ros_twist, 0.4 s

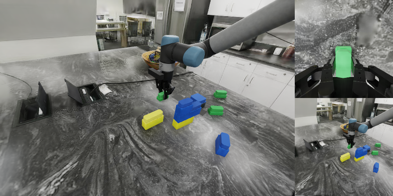R 672 -59 24, 0 1 -100, 92 -39 -1, 31. Camera 431 499 424, 43 -70 -58, -84 -54 4

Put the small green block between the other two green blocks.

twist: {linear: {x: 0.000, y: -0.001, z: 0.009}, angular: {x: 0.00, y: 0.00, z: 0.00}}
gripper: {position: 0.000}
